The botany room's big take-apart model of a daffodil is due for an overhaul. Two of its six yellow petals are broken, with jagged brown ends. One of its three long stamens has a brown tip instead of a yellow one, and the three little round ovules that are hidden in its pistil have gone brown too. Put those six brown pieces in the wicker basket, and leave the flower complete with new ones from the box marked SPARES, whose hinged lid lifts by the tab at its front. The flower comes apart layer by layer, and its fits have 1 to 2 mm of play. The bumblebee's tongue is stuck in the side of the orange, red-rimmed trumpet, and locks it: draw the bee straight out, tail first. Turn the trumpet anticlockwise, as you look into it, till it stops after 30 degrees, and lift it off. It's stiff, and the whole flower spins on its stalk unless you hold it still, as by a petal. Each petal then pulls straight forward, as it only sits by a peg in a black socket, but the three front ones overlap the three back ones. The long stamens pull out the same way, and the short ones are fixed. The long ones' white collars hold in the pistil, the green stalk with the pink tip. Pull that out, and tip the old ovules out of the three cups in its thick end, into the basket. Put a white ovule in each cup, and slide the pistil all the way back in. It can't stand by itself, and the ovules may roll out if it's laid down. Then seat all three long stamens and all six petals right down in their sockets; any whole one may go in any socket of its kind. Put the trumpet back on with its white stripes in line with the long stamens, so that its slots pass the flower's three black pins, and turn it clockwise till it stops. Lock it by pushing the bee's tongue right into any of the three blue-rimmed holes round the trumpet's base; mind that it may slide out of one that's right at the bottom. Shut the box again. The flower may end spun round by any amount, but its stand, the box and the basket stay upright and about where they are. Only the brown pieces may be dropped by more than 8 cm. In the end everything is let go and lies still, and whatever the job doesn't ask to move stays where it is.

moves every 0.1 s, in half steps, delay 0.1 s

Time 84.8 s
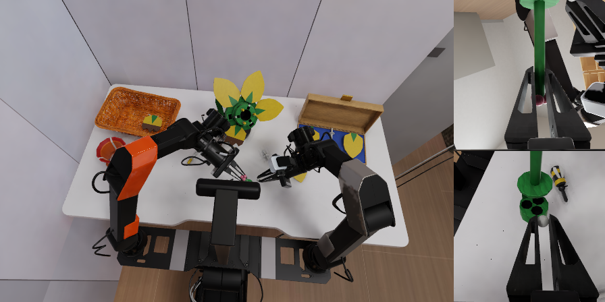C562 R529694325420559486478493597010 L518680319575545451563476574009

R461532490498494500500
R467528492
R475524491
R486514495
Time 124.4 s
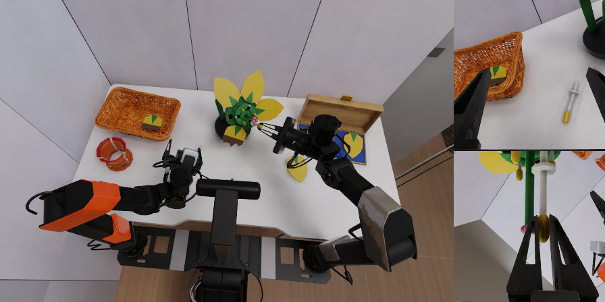C562 R526656354419521554466560427010 L471678349502520598591540490088

R493520520498498500491
R495514514
R498510508
R500506504
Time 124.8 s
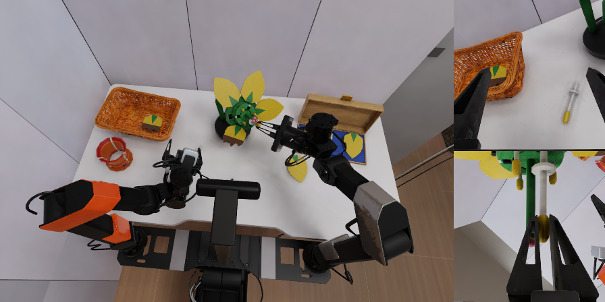C562 R525658356418521554467559426010 L471678349502520598591540490088

R500504502
R500504502
R500504502
R500504502
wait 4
R498506506 L514500501500502500500
R495510510 L528500500
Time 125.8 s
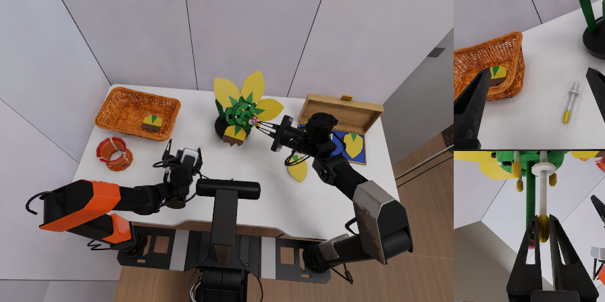C562 R525658356418521554467559426010 L471678349502520598591540490088

R493514512 L566504502498504500500
R493514512 L596506504498506500500
R494508508 L619514509500506498500
R496504504 L629522511500506494500
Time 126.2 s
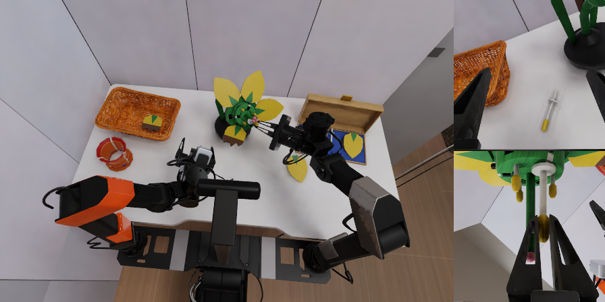C562 R524661359418521554467559426010 L484676350506519598592537487088

R498500500500500500514 L621536517500500502500
R498500500500500500512 L612542524501494510500
R511494489500500500508 L581542521501494512500
R527486478 L555538515501496510500
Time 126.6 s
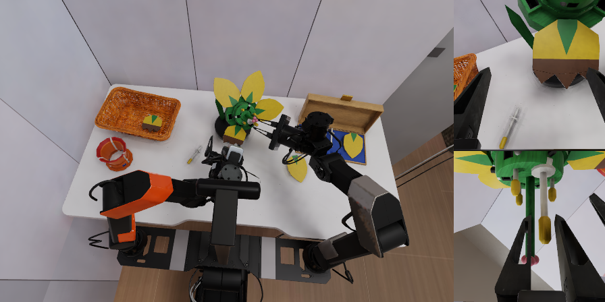C562 R524661359418522553467558426021 L505679354505518598593536489088

R547498483511504489500 L525524509500496506500
R559502489523508481500 L510510503
R576530504532514462500 L502504502
R587550517543516445500
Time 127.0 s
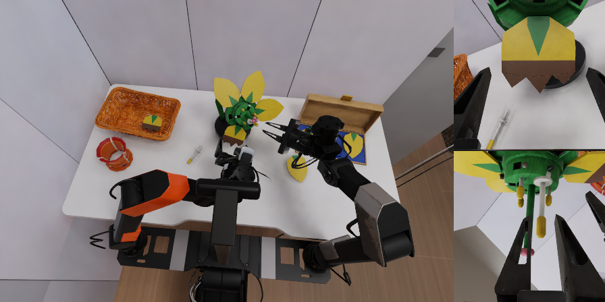C562 R532663357421524557470565430021 L510683355503518598592539490088

R595564523540516436500
R598570524536514432500
R602570524530510428500
R604572524526508426500
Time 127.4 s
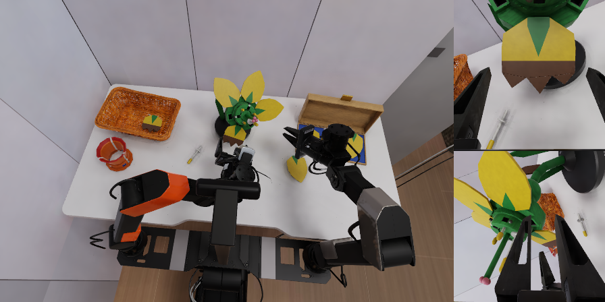C562 R553677362444538574508591459021 L510683355503518598592539491088

R606572524520504423500
R606576524513502421500
R608574524505500422500
R607578522502498422500
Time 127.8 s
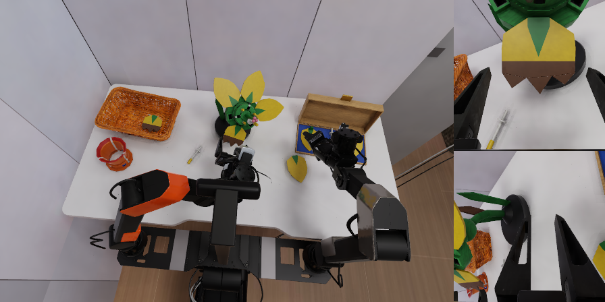C562 R574691367471550581559576474021 L510683355502518598592539491088

R609576520496496422500
R609578518490492422500
R599568518486490429500
R591562517484492437500
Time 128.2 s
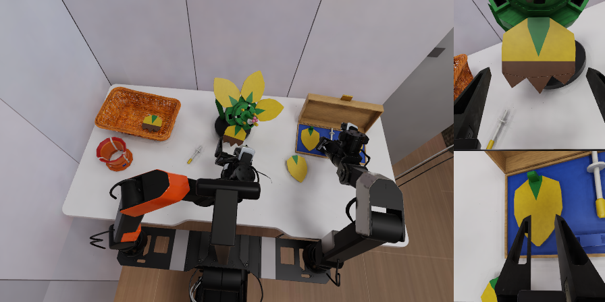C562 R596704371500560580593530478021 L510683355502518598592539491088

R563544512489494457500
R541528510493496474500
R518514505497498488500
R508504504
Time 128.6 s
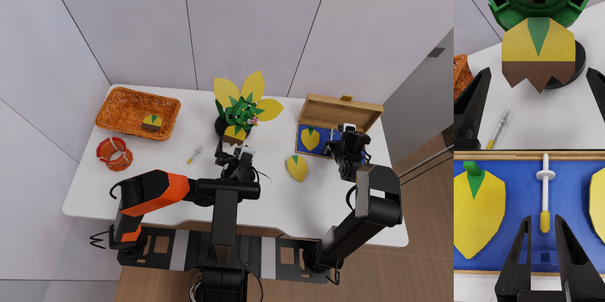C562 R607712372514564576598501481021 L510683355502518598592539491088

R502498504
hold
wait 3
R500506504 L501502512
R500516506500500498500 L501504524498502500500
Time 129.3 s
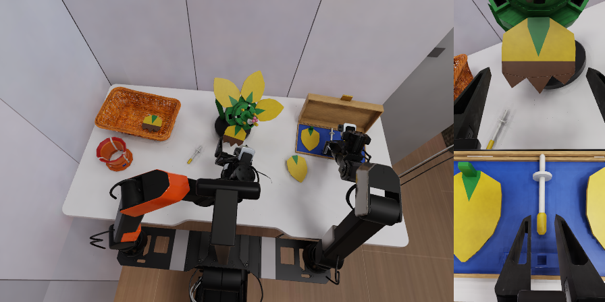C562 R608712373515563576598500481021 L510683355503518598592539490088

R500530508 L500506532
R500540508 L498506536
R500538506 L497504522
R498534502 L499504510
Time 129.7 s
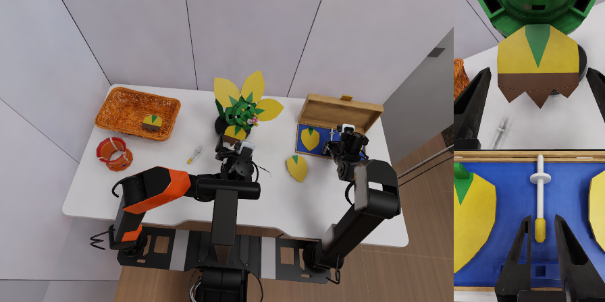C562 R609716375516563576598500480021 L510684360503519598591539489088

R496520500 L500502502500500500471
R498510500 L500500502500500500471
L500500502500500500484
L500500502500500500487
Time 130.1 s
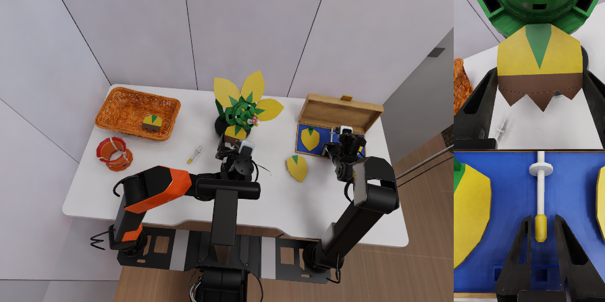C562 R609720375516563576598500480021 L510684360503519598591539490074

L500500502500500500487
L500500502500500500487
R498502500498500500479 L492496502496508508490
R498502500498500500479 L484492503495516514490
R498484500500500500491 L471482510490530527490
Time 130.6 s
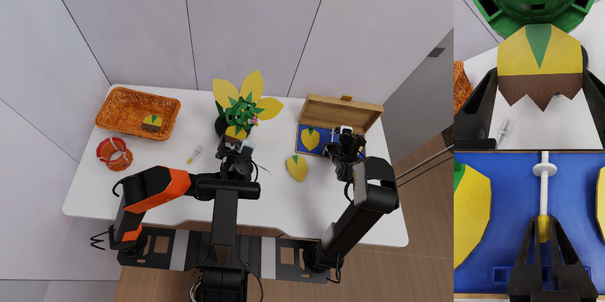C562 R609720375516563576598500480010 L510684360504520598590541488074

R498464500500500500491 L461472512486540535490
R498454498502500500491 L457466519482546539490
R500444502 L459466520482546539490
R500460502 L469472518488534531490
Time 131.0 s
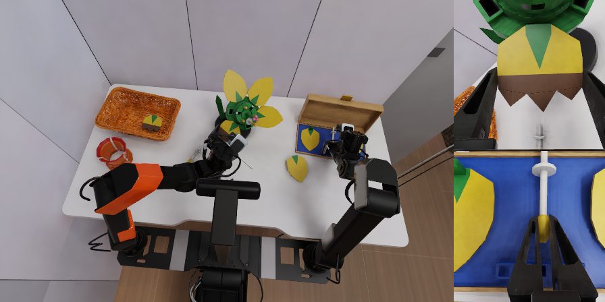C562 R609716375516565574598499480009 L504680363526533591567561458074

R500478502 L479480513491522519490
R500492500 L490486503496510508490
R500494500 L498484494502504498490
R500494500 L503480484
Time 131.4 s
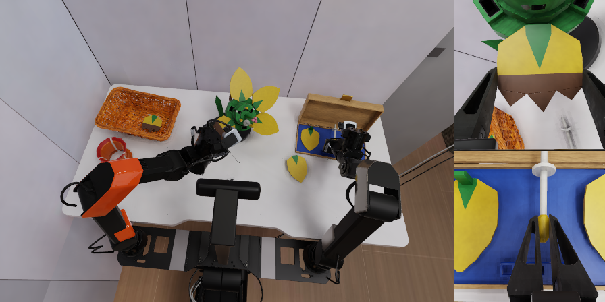C562 R609712375516564575598499480009 L501677364534543584551567446074

R500494500 L505474478
R500496500 L503478482
L501486490
L500492496
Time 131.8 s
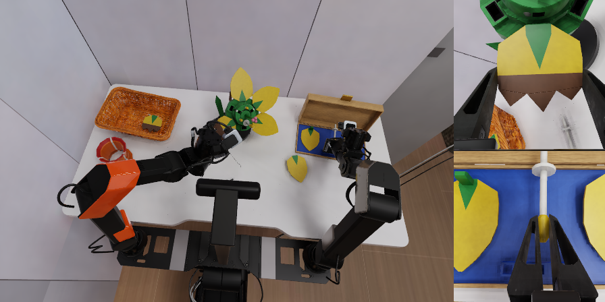C562 R609712375516564575598499480009 L501675362534541584551567446074

L500494496
L500494496
L500494496
L500494496
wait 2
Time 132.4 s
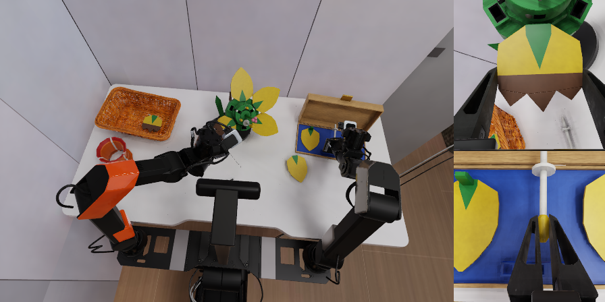C562 R609712375516564576598499480009 L501674362535541584552567446074

hold
hold
R488492499498500508491 L504492492
R476484497499500514491 L505482484
R450458493502502530491 L489484489496500494490
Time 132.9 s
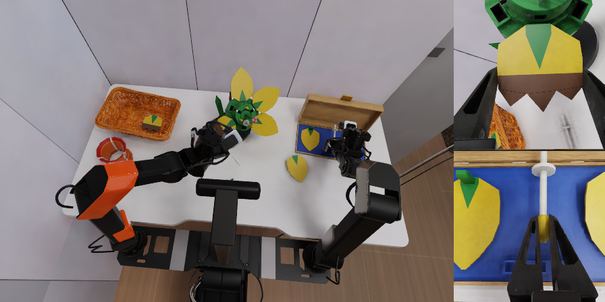C562 R608712374514565575598502479009 L501673361534541585552567447074

R429442488503504544491 L470490500491498488490
R413420485503502552491 L439502516485490491490
R403410482501502558491 L416512529482484495490
R399404478497502558491 L398520540474474498490
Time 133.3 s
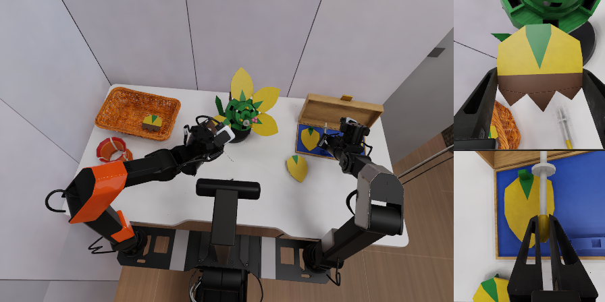C562 R593702372494568573590535475009 L495672361534545582558559444074

R400404476493500556491 L384526547468466498490
R400404476491500555491 L381530555466460496490
R402408476487498555491 L377536559461458492490
R400410476481496553491 L377540561461456488490
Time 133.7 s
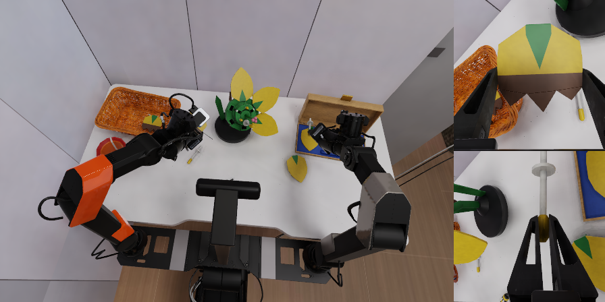C562 R572685367467565569567567469009 L474677369519563575572543446074

R404414475477496553491 L377546563461454486490
R402414476475494554491 L377548563461454482490
R404416475469496552491 L377548563463452480490
R404416475465494552491 L377548563469452480490
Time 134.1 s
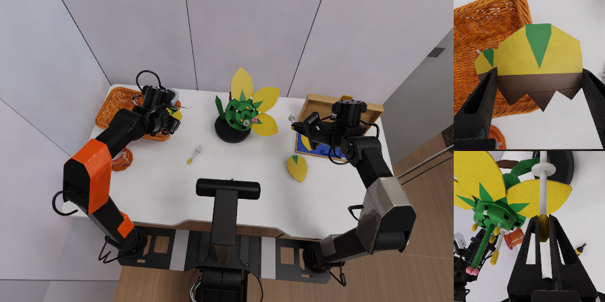C562 R553666361441557558537582456009 L452683379509579561590520462074

R405418477461492552491 L381548563473452480490
R417430481462492544491 L403548552477462483490
R427440484466490536491 L426548540483472489490
R446472499475492525491 L455572525490482493490
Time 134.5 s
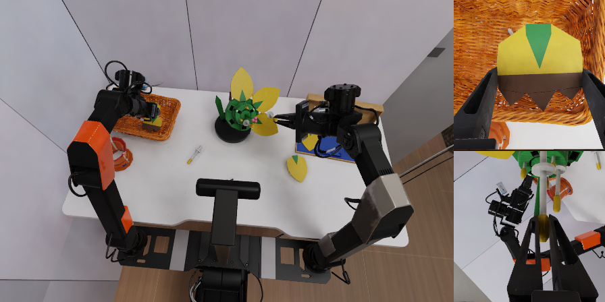C562 R535649355421545541510576436009 L432689389504586551599503486074

R461496516483494515491 L475594513492490496490
R475522525488498507491 L490586501492496498490
R484532531 L496566496
R491526519 L498536498
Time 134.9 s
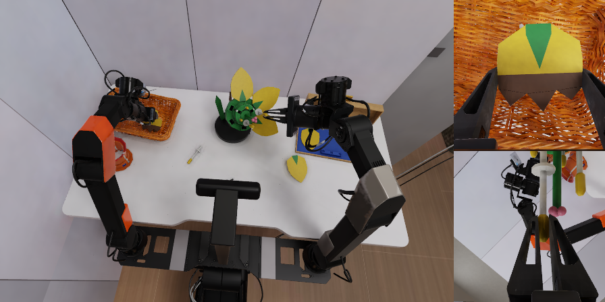C562 R528647357415540535504571429009 L428703392503588547600501493074

R494514508 L498516498
R498504504 L498506500
L498504500
L498506500
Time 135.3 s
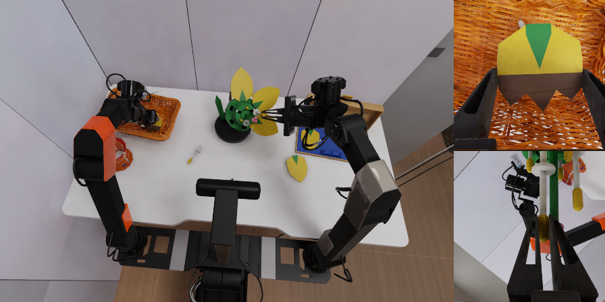C562 R528650359415541534505569428009 L428705392503588547600501493074

L498506500
L498504500
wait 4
R498504500 L500500500500500500520
R494504500 L500500500500500500520
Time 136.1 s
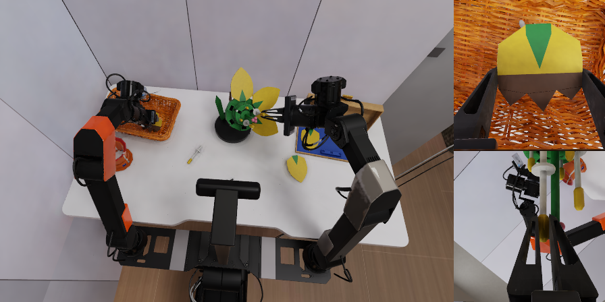C562 R528650359415540534505570428009 L428706392503588547600500493074

R494510506 L500486498500500500514
R493514510 L498470496
R493518514 L498442494
R493520514 L500424494
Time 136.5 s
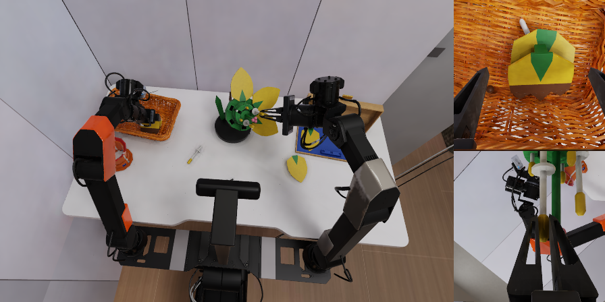C562 R527651361415540534504570429009 L427703391503589546600500493092

R494514508 L500428498
R496508506 L500446498
R498504502 L500472498
L500488498
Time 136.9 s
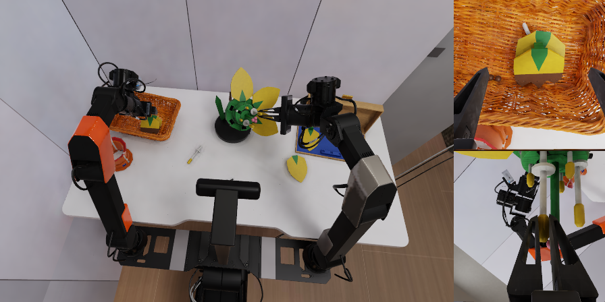C562 R526653362415540534504569428010 L427692390503588547600500493092

L500496498
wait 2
R496506504
R495510510
R495514512
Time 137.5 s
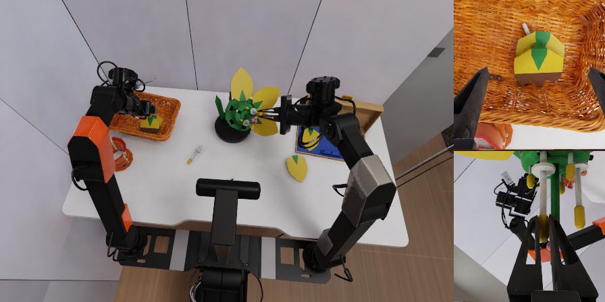C562 R526653362415540534504570428010 L427691390503588547600500493092

R495514514498500498491
R496510508
R498504504
R498500500500500500514
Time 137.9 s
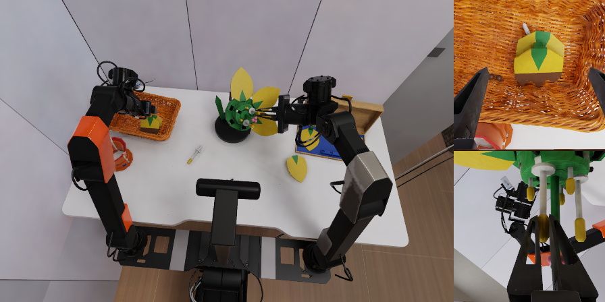C562 R525656365415541534505569428010 L427691390503588547600500493092

R500502500500500500512
R500502500500500500509
hold
hold
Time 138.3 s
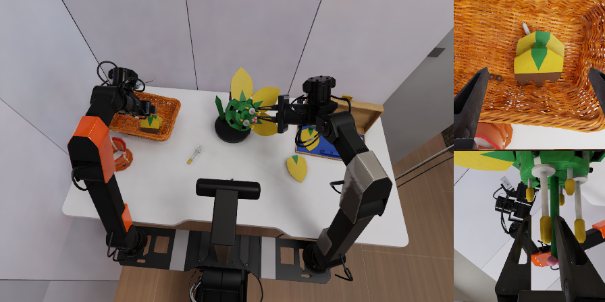C562 R525656365415541534505569428020 L427691390503588547600500493092

hold
R514490493
R529482488
R539490488514500493500
R543500489525500489500
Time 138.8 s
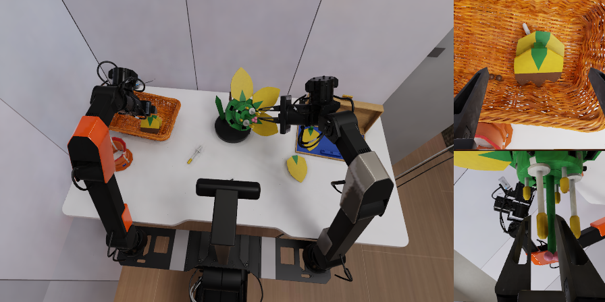C562 R527656364416542533506569428020 L427691390503588547600500493092

R533520486543496478500
R525534489558494469500
R511538481564488468494
R503536480570482468494
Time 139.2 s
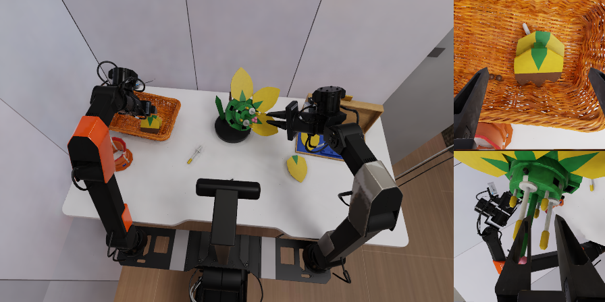C562 R534661363422544544523587456019 L427691390503588547600500493092

R497534480572478468492
R497536480572478468494
R495536482572478466495
R493538484570480464500
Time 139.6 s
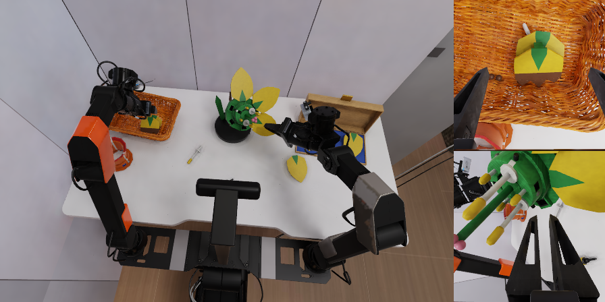C562 R533669361424537554549587510009 L427691390503588547600500493092

R491538488570482462500
R491542488570484460500
R491540490568488458493
R494542492566492456493
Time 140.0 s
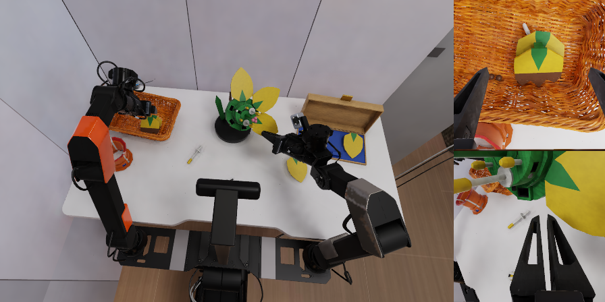C562 R532676359427528562566551555003 L427691390503588547600500493092

R492540494560496458500
R492542496550498461500
R487546511529498476500
R485548525510498491500
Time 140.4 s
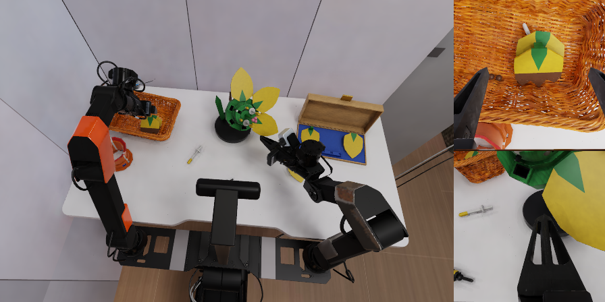C562 R531682359432519571572504569000 L427691390503588547600500493092

R500540534
R512528533
R535498546
R547478553
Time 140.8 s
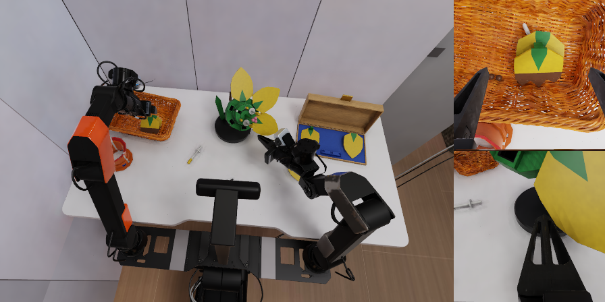C562 R531687364431520570571501570000 L427691390503588547600500493092

R550460563
R542454566
R526448567
R516444565
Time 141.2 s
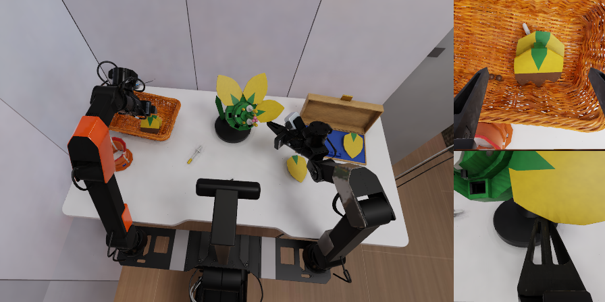C562 R538681374431520570571501570000 L427691390503588547600500493092

R498442562
R487440561
R483454547
R482468533
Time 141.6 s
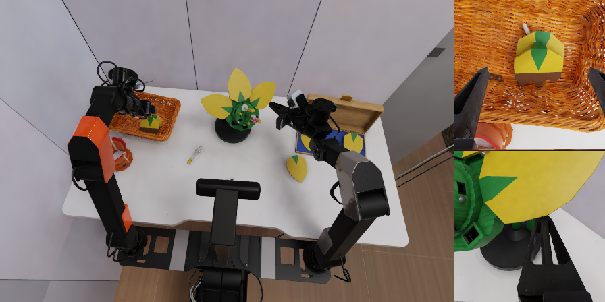C562 R538670385432520570572500569000 L427691390503588547600500493092

R492482506
R503484488
R518474467
R525458452
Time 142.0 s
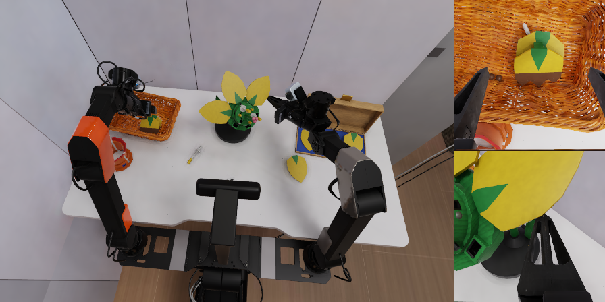C562 R537666389432521570572500569000 L427691390503588547600500493092

R526456456
R520460467
R511480483
R506492494
